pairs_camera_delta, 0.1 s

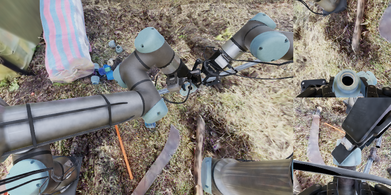R 216 -66 668, -55 58 61, -68 -73 9, 34. L 189 -47 626, 61 37 70, -79 19 59, 51. Camera 872, 0 -42 -91

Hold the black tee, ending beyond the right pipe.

R: position x=+0 y=+0 z=+0 rotation rx=+0.0 ry=+0.0 rz=+0.0 grip=-34 | L: position x=+0 y=+1 z=+0 rotation rx=+3.3 ry=-0.6 rz=-2.9 grip=+16
